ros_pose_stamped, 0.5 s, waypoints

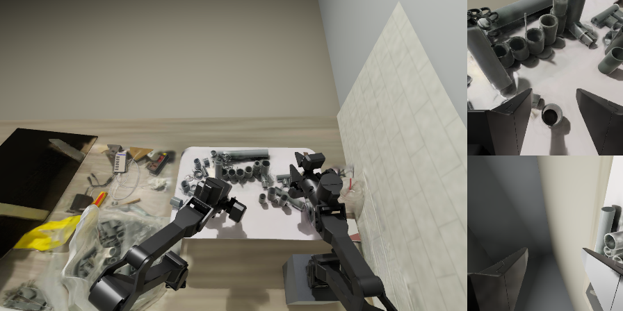R 327 -165 196, 94 30 -17, -22 15 -96, 54. L 258 60 72, 60 -40 -69, -55 -84 1, 44. Camera -114 30 914, 54 1 -84, 0 -100 -2
right_pose: {position: {x: 0.3267, y: -0.1651, z: 0.1959}, orientation: {x: -0.567, y: 0.512, z: -0.322, w: 0.558}}
right_gripper: {position: 0.0542}
left_pose: {position: {x: 0.2585, y: 0.0601, z: 0.0718}, orientation: {x: 0.883, y: -0.261, z: 0.373, w: 0.118}}
left_gripper: {position: 0.0443}

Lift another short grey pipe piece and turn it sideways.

right_pose: {position: {x: 0.3267, y: -0.1650, z: 0.1959}, orientation: {x: -0.568, y: 0.513, z: -0.322, w: 0.558}}
right_gripper: {position: 0.0539}
left_pose: {position: {x: 0.2528, y: -0.0602, z: 0.0748}, orientation: {x: 0.840, y: -0.381, z: 0.349, w: 0.165}}
left_gripper: {position: 0.0451}
